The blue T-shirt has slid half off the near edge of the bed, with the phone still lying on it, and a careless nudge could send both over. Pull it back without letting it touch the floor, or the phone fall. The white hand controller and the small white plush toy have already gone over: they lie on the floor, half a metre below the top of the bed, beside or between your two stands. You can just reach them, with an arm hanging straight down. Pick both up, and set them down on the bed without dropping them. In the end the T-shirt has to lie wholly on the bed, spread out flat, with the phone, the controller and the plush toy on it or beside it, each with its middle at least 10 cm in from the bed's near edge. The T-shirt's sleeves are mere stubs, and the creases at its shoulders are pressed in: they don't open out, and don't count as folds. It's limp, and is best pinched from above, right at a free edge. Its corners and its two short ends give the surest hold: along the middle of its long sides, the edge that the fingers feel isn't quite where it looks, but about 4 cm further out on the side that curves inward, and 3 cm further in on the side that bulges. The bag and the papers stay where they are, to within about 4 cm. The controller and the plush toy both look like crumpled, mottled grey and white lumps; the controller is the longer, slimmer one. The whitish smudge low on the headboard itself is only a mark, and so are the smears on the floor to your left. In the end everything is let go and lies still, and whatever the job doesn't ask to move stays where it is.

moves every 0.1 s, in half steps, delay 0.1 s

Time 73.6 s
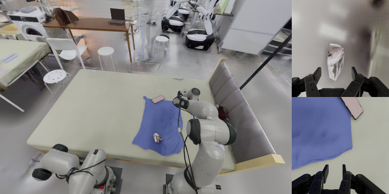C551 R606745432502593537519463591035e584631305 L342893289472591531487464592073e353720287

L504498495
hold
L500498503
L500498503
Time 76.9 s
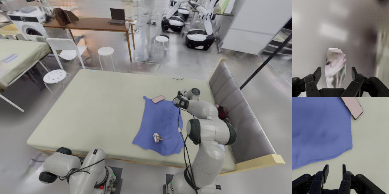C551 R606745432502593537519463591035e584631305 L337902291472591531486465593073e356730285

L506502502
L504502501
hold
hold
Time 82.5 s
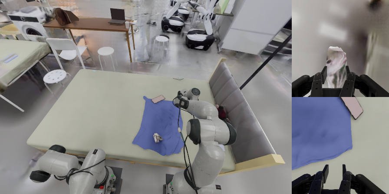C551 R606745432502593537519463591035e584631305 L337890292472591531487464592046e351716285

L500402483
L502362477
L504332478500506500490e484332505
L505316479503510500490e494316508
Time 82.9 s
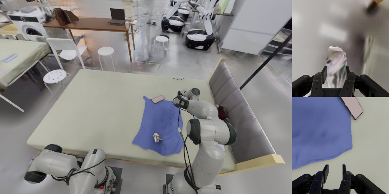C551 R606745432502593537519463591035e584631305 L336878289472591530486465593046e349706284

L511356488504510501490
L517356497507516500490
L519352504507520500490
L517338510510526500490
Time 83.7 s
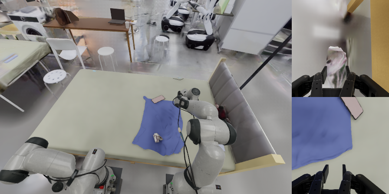C551 R606745432502593537519463591035e584631305 L334837288476589540509462592046e354667281

L516354519513522499490
L515340523513528499490
L510324524513528499490
L510314524513530502490
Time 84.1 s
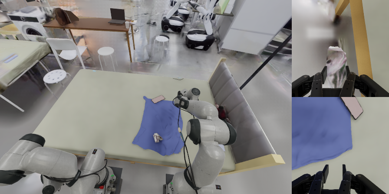C551 R606745432502593537519463591035e584631305 L334818290481587546523458588046e363650279

L511358518510518500490
L521358522510520500490
L528358530510526497490
L537348544508534496490
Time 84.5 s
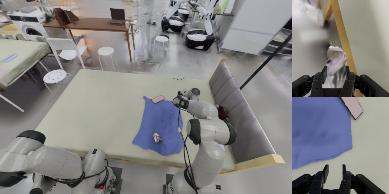C551 R606745432502593537519463591035e584631305 L334799291486585551537456582046e377634277

L543336556508536496490
L539372548507524497490
L556380563505528496490
L570388573504534495490
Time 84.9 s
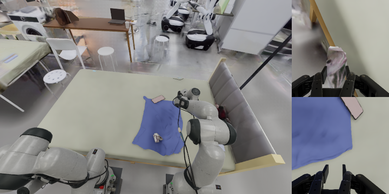C551 R606745432502593537519463591035e584631305 L337780297495583555551455573046e394622275

L580402580500536493490
L578414584497534493490
L577426581496530495490
L563448563496520495490
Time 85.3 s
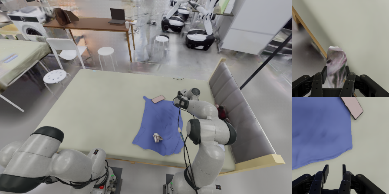C551 R606745432502593537519463591035e584631305 L347769308506584554565455562046e408617274

L564458561495520494490
L567466564493520493490
L573470573493524493490
L559474562493518493490
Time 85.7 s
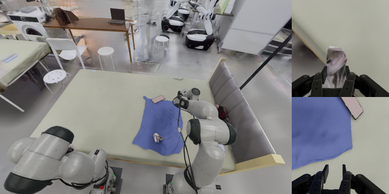C551 R606745432502593537519463591035e584631305 L354765315512585552571456555046e416615273

L563478563493518493490
L565480564491518491490
L574482571490522493490
L563484560492516494490
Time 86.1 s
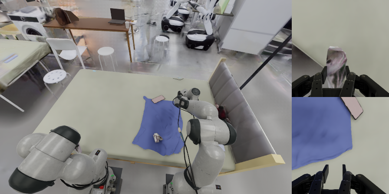C551 R606745432502593537519463591035e584631305 L363764325519586547577457547046e422614274

L564486561492516494490
L567486561489518495490
L575488567489520495490
L562488555489516495490
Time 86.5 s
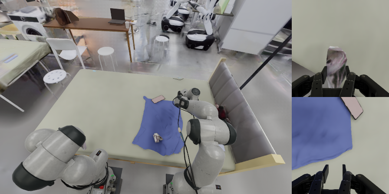C551 R606745432502593537519463591035e584631305 L371763332524587543581458540046e424614275

L564488554491516496490
L567488554491518496490
L578488559488520496490
L565488550490516497490
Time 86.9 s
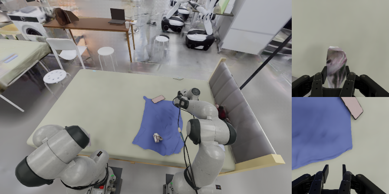C551 R606745432502593537519463591035e584631305 L381763341530588537585458531046e427614277

L570488551490516497490e515500493
L572486550491516499490e512500494
L582488554490518497490
L562488545491514499490
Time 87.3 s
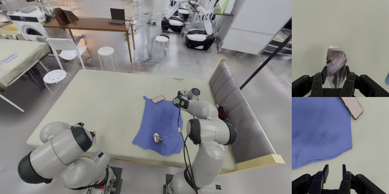C551 R606745432502593537519463591035e584631305 L392762347534589531588458523046e429614277

L564488541493514500490
L570488543493516500490
L582488550492518501490
L569488545493514500490
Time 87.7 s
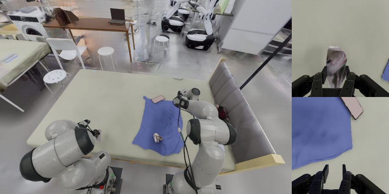C551 R606745432502593537519463591035e584631305 L401762351537589527590458516046e430614277

L573488543494514501490
L578488539494514501490
L589488540494516501490
L576488538494512501490
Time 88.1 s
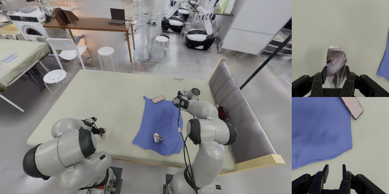C551 R606745432502593537519463591035e584631305 L411762354539590521591459507046e432614278

L580486536497512500490
L584486534497512500490
L596486535497512500490
L581486532497508500490
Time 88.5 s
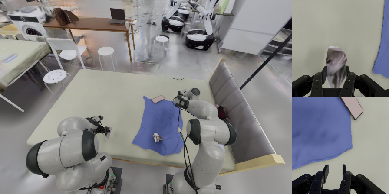C551 R606745432502593537519463591035e584631305 L424762357541590515591459497046e434615278

L585486529500508500490
L590486526500510500490
L601486524502512501490
L584488521500508500490
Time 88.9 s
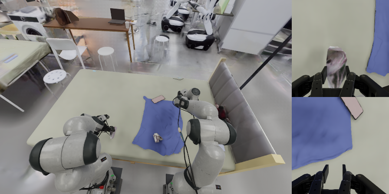C551 R606745432502593537519463591035e584631305 L436762359541590512591460489046e436615277

L588486519502508501490
L593486515502508501490
L604486514502510501490
L588486512500506500490
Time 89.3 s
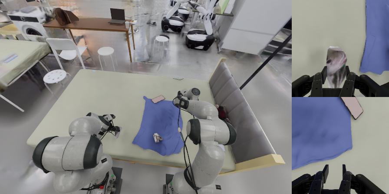C551 R606745432502593537519463591035e584631305 L447762359542590510590461481046e438615276

L591486511500506500490
L595486512502506501490
L608486512502508501490
L593486511502506501490
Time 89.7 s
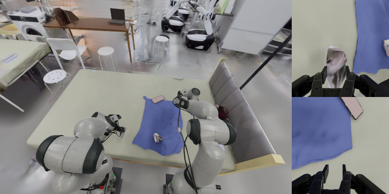C551 R606745432502593537519463591035e584631305 L458762358541591508589462474046e440615275

L596486510501506498490
L599488510501508498490
L610488508501510498490
L596490510501506498490
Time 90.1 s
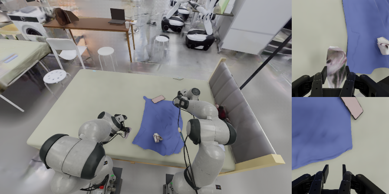C551 R606745432502593537519463591035e584631305 L469761357541591506587463467046e442615274

L602492510500506497490
L607494509500506497490
L619494507500508497490
L603494508498506496490
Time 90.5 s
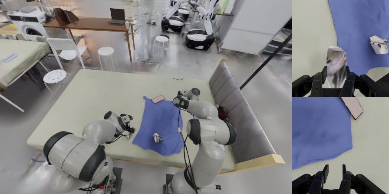C551 R606745432502593537519463591035e584631305 L479761357540591505585465461046e443615275

L607496506498506496490
L609498507498508499490
L620500505498510499490
L602500505498508499490
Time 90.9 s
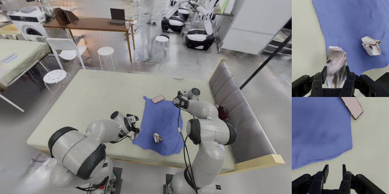C551 R606745432502593537519463591035e584631305 L493761356540592503582466454046e443616280

L595518505497506498490
L582532506497504498490
L578542505497504498490
L571536504495502496490
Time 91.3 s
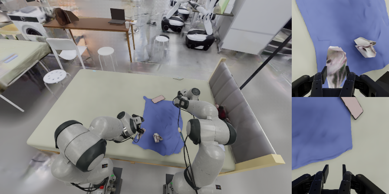C551 R606745432502593537519463591035e584631305 L501764356539592503579468448046e442617288

L560536506494498495490
L550532509494496495490
L542530511495496496490
L537526510498496496490
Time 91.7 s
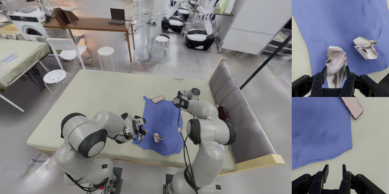C551 R606745432502593537519463591035e584631305 L504769356540592501578467448046e440620298

L536524509498496496490
L534522507
L534520507
L533520509e507520542
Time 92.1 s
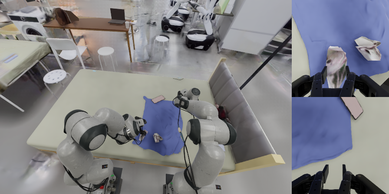C551 R606745432502593537519463591035e584631305 L505773356540592501579466449046e439622304

L531516508e508518533
L530510510
L529504508
L527500510
